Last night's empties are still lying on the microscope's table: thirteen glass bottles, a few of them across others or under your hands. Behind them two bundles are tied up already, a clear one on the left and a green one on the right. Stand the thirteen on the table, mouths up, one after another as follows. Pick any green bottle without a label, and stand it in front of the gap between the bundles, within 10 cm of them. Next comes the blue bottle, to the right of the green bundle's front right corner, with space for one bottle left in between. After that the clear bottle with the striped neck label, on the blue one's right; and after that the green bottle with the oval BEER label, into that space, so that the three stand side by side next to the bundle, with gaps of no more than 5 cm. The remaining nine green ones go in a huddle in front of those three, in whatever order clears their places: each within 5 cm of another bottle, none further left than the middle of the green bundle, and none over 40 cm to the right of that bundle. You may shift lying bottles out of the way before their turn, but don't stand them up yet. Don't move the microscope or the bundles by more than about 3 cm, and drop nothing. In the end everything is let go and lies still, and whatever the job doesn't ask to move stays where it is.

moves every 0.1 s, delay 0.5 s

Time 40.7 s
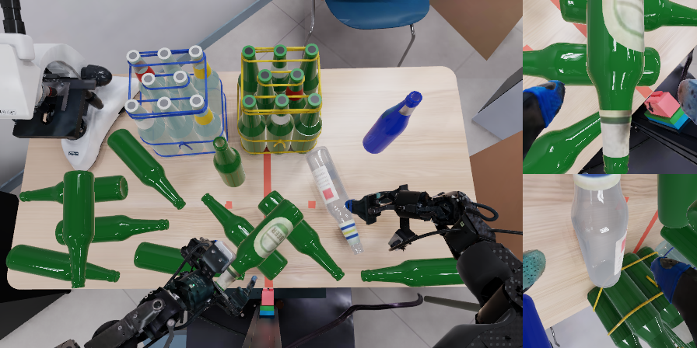C576 R556699283438575520423444471092e585625232 L489683247556572540571483431092e419626197

R494511502
R493510502
R491510502
R493508502
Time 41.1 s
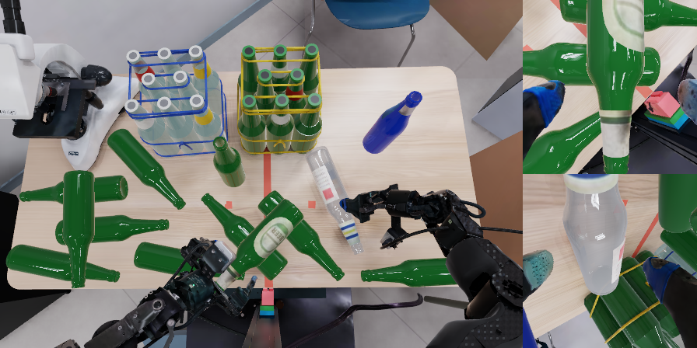C576 R550703284437575520423443470078e582627234 L489683247556572540571483431092e419626197

R495507501
R495506501
R494506501
R494506502
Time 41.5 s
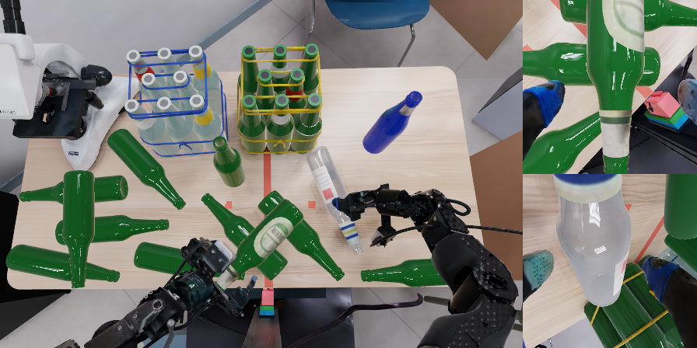C576 R547707285437576520423444471078e579630236 L489683247556572540571483431092e419626197

R496504501
R498502500
hold
hold
